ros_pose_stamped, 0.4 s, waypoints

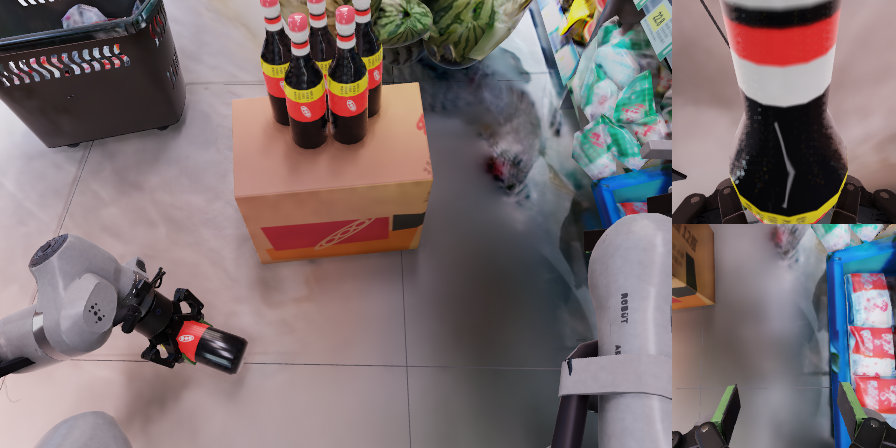R 350 -355 378, 47 1 -88, 2 -100 0, 87. L 294 326 67, -11 -41 -91, 96 -29 1, 65. Camera 3 4 987, 52 6 -85, 3 -100 -5
right_pose: {position: {x: 0.3504, y: -0.3551, z: 0.3779}, orientation: {x: -0.971, y: -0.010, z: -0.241, w: 0.002}}
right_gripper: {position: 0.0875}
left_pose: {position: {x: 0.2943, y: 0.3257, z: 0.0670}, orientation: {x: 0.786, y: 0.579, z: -0.169, w: 0.133}}
left_gripper: {position: 0.0655}

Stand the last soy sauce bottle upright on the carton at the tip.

right_pose: {position: {x: 0.3504, y: -0.3552, z: 0.3780}, orientation: {x: -0.971, y: -0.010, z: -0.241, w: 0.002}}
right_gripper: {position: 0.0876}
left_pose: {position: {x: 0.3418, y: 0.2673, z: 0.1767}, orientation: {x: 0.894, y: 0.446, z: -0.039, w: 0.020}}
left_gripper: {position: 0.0256}
